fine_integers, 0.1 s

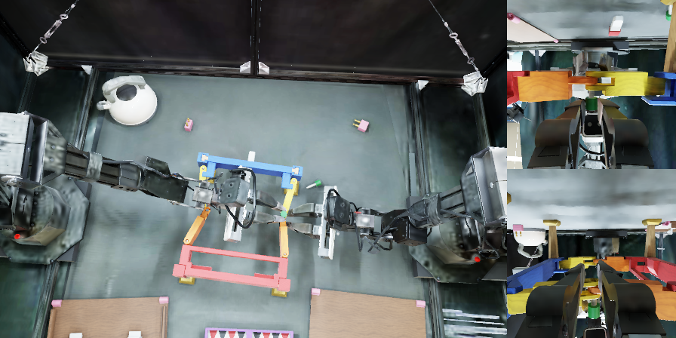R 14 -86 79, 11 96 -28, -99 11 1, 11. L 13 -73 126, -11 -96 -24, 99 -12 0, 12. Camera -184 -12 924, 35 0 -94, 4 -100 1
1366,-8581,7861,-13114,14804,9997,1124,1259,-7277,12584,14835,13184,-11607,1231

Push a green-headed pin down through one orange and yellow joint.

1362,-8581,7861,-13116,14803,9998,1100,1252,-7276,12225,14814,13198,-11562,0
